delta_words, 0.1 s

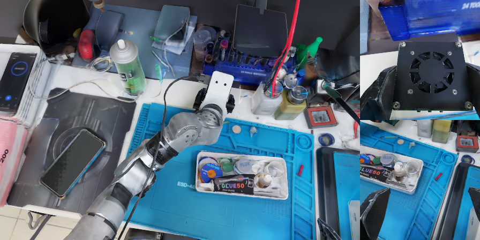R 284 444 3, -17 59 79, 98 1 20, 82. L 100 571 312, 25 57 78, 95 1 -32, 62. Camera 620, 0 92 38, 100 0 0

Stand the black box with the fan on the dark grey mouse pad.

R right 0 L up 2 tipaway 0 close 11
